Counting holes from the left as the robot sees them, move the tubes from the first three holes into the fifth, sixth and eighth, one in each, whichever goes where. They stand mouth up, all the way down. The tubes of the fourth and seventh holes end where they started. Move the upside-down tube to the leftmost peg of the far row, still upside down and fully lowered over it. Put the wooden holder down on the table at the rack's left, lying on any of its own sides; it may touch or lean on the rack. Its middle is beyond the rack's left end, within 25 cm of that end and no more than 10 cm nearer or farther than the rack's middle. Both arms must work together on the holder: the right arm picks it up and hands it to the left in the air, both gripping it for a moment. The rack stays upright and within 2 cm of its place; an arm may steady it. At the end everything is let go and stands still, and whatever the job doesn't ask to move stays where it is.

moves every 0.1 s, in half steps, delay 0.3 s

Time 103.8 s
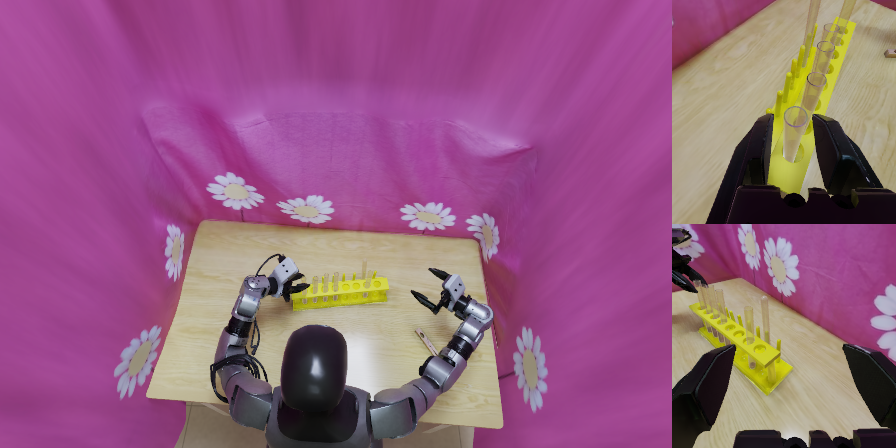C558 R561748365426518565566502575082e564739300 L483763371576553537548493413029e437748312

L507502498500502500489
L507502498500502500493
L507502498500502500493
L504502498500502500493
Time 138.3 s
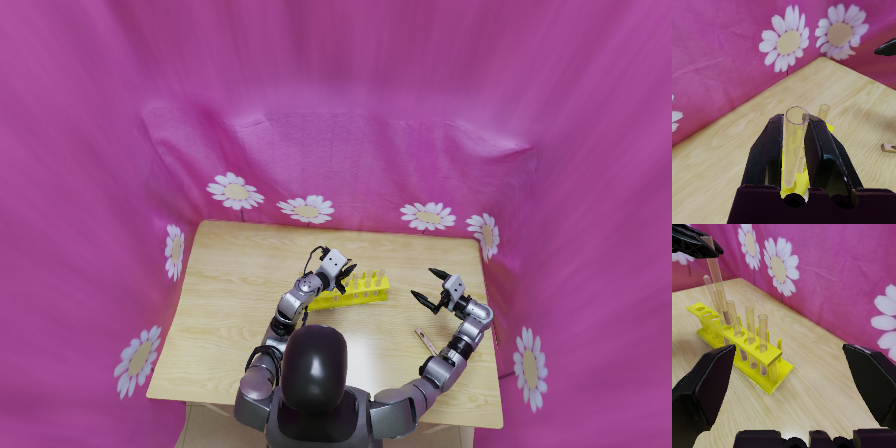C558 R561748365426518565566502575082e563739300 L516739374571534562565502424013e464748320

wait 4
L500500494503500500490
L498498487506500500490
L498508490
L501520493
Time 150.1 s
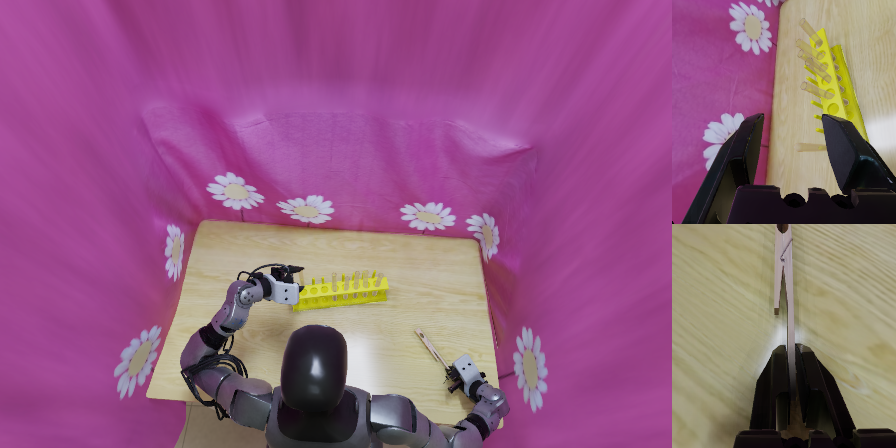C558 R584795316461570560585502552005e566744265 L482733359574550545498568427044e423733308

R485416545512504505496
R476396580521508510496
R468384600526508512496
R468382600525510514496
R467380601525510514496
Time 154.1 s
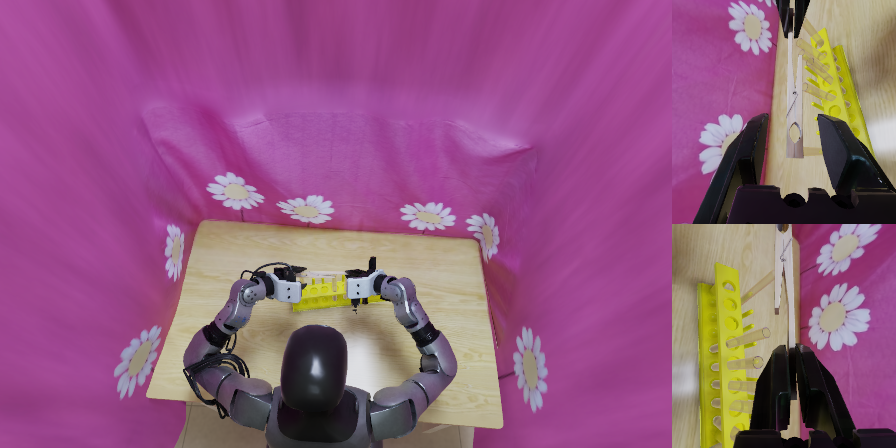C558 R509741366430552549503433575005e563734305 L484736361574550545499567426036e424734309

L509512508
L507504504
L507498501503502500470
L506498500503502500470
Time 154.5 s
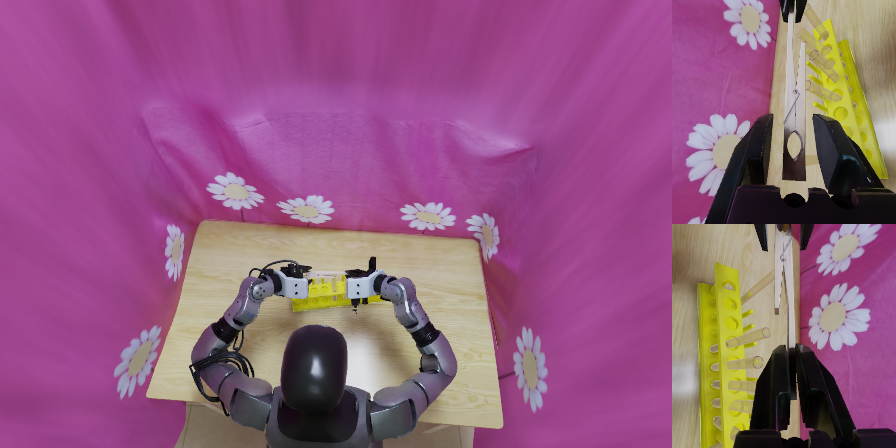C558 R509741366430552549503433575005e563734305 L487741365574550545500567426030e427737311

L506496500503504500484
L507496498501504498486
L505498497500502500486
L505498497500502500486
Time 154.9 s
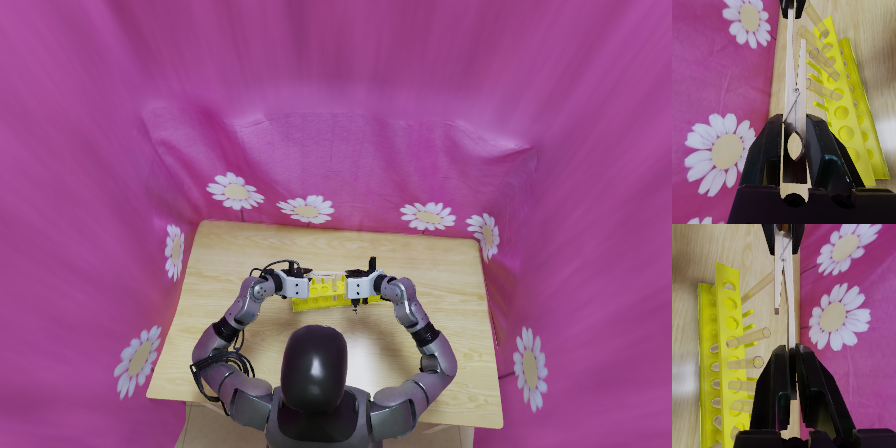C558 R509741366430552549503433575005e563734305 L487742366573550546500567426015e427737312

L504498498
L504498498
L503498497
hold
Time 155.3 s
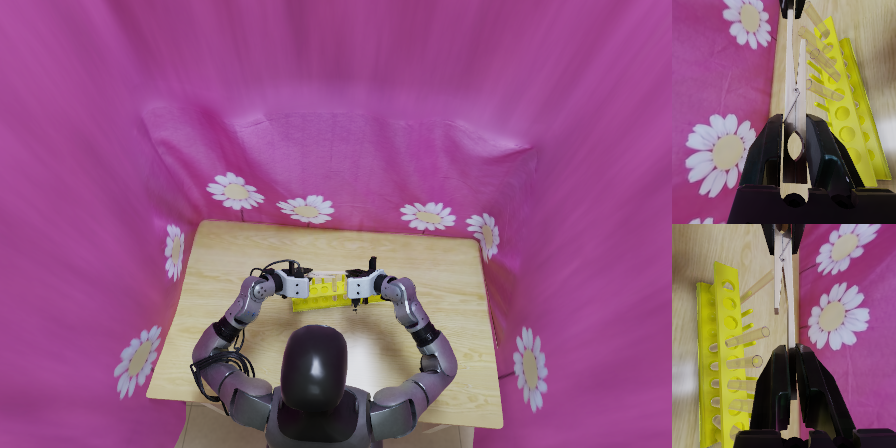C558 R509741366431552550503433574005e563734305 L487742366573550546500567426015e427737312

hold
R499500502498500499536
R499502502498500499536
R500500500500500500527
R500498500500500500508 L495502503
L495502503
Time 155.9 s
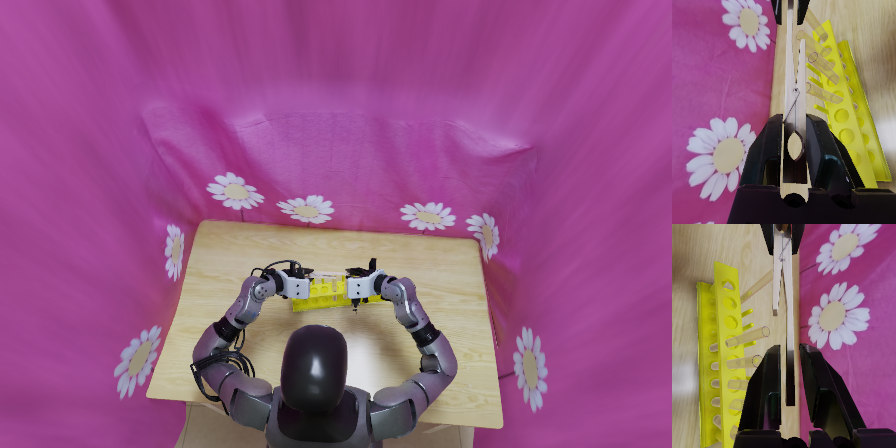C558 R509741366431553549503433575022e563734305 L488741365574550544498568427015e427737312

L496502505
L497502503
R518486489 L472500508
R538474478 L448500511498498499490
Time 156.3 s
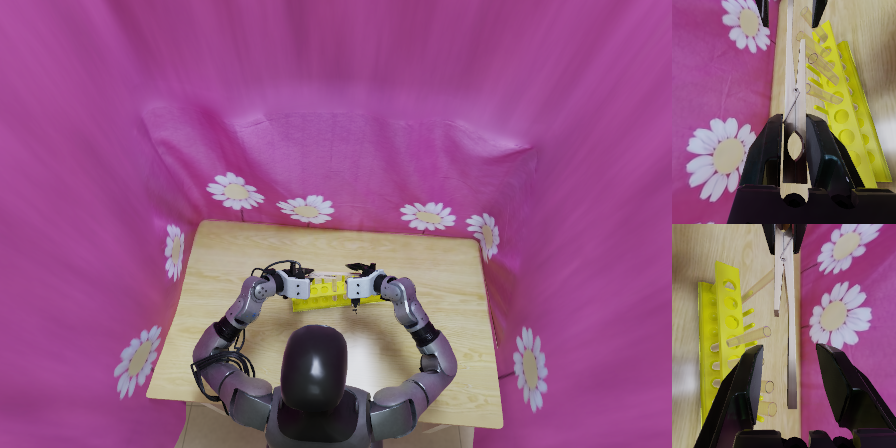C558 R509741366431553549503434575039e563734305 L488741365574550545498568427015e428737312

R566472476500512500500 L422504517488480487490
R581472480500522503500 L412504521480464474490
R593480494500536503500 L418504524472448465490
R600484505500544503500 L424502526469440460490
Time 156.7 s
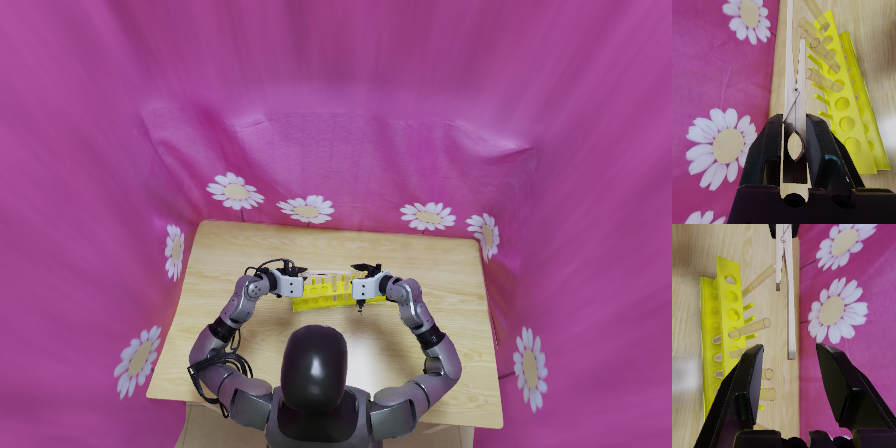C558 R514739364432553551503434575039e566732302 L482742367573551546501566425015e425737310

R584488510502542501500 L432508523465436458490
R569490510502534501500 L435514520465436458490
R539494505502518501500 L434522514462436461490
R520498502500510500500 L433532510462436464490
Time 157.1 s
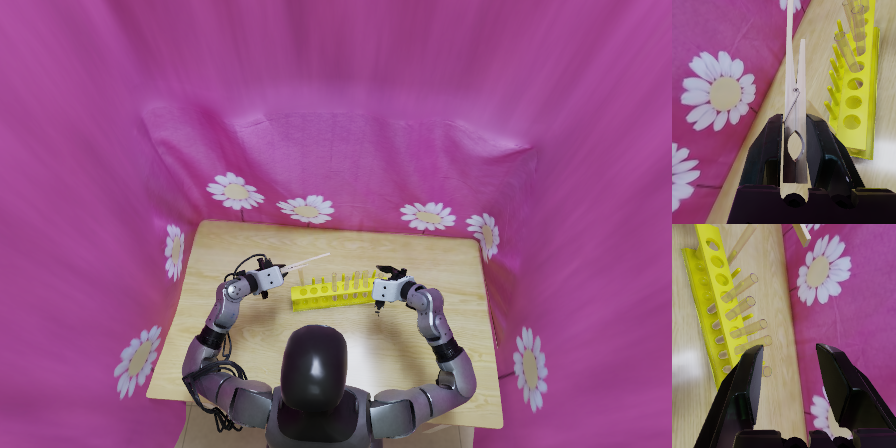C558 R530736363444554564519434573039e571730294 L468744371566546559537549421015e423739304

R507502501 L435550499461438469490
R506504500 L437564490458438472490
R506504500 L450588469461446484490
R506504500 L461608453463454494490
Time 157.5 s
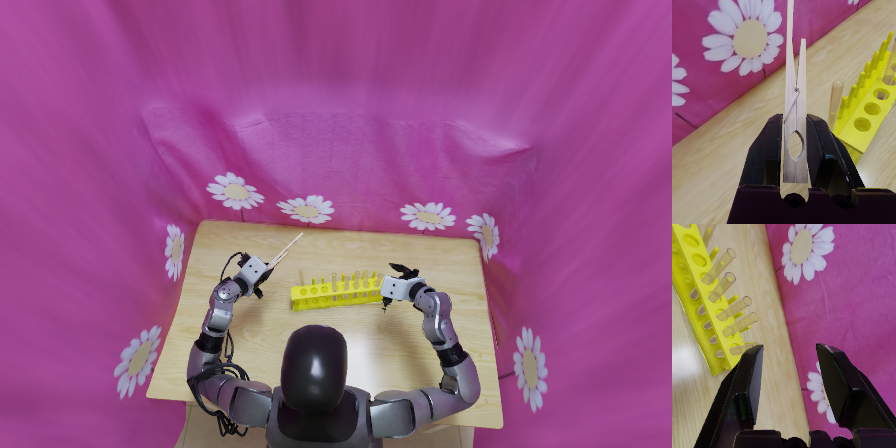C558 R536735364451553570528433569039e572730292 L456748374551547572574519435015e424743303

R503504500 L475618441468466506490
L482612439474474512490
L487594448483482514490
L492578461488488511490
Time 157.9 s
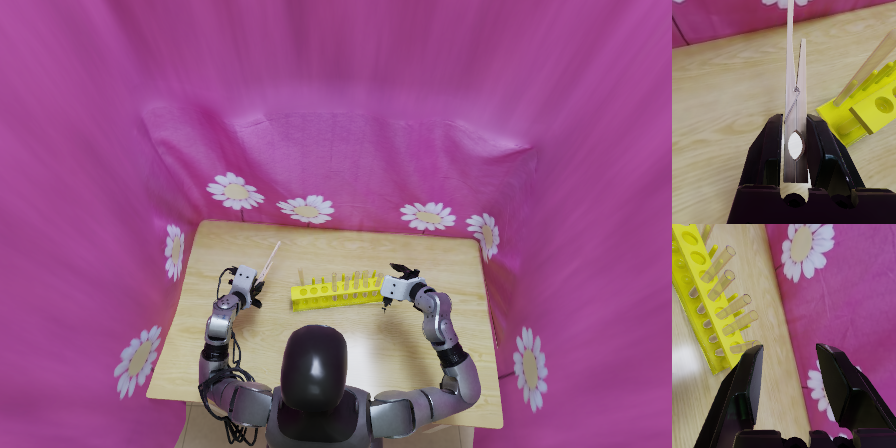C558 R537735364452553570528433569039e572729292 L448765369533560573592498460015e429751299

L498566475495494509490
L500562482
L501554487
L502546491
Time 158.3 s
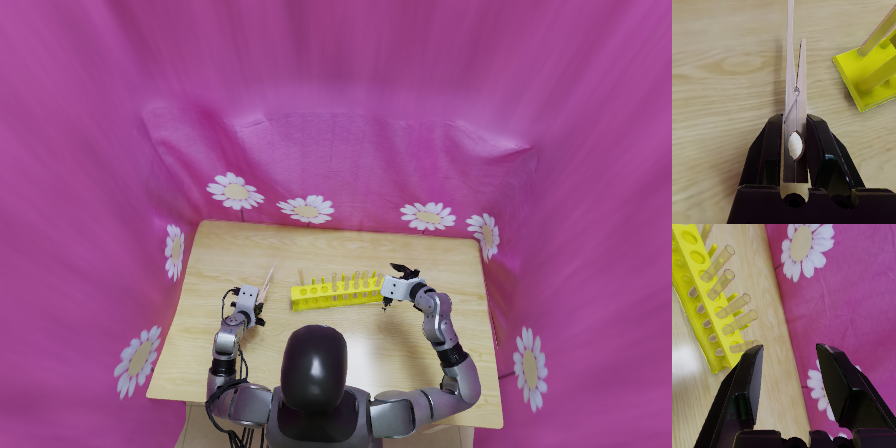C558 R537735364452553570528433569039e572729291 L446781360522570568596498472015e433757291

L505538491
L507536492
L507530492
L505528494
